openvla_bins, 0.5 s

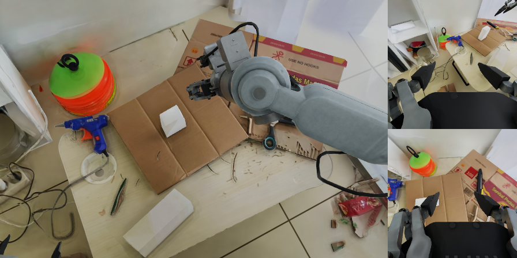R 33 -110 977, -25 -14 96, 91 -38 18, 80. L -292 204 793, 5 -51 86, 100 10 0, 92. Camera 990, 0 -38 -93

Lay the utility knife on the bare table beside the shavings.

173 94 195 82 152 137 143 128 128 128 128 128 128 255
